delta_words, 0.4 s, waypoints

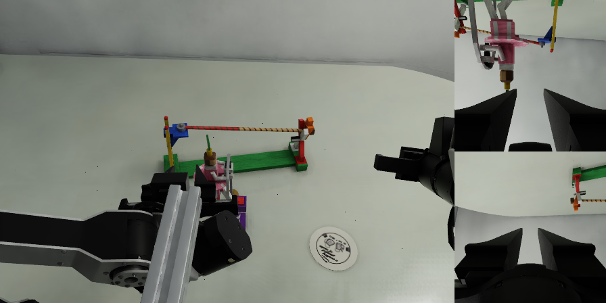R 309 446 382, 16 62 77, -98 1 19, 22. L -67 449 359, 0 23 97, -100 5 -1, 35. Camera 708, 0 75 67, 100 0 0

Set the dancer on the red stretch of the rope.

R right 11 up 6 near 25 tipaway 3 cw 2 open 1 L right 32 down 8 away 1 tipaway 2 cw 1 tipleft 1 open 1
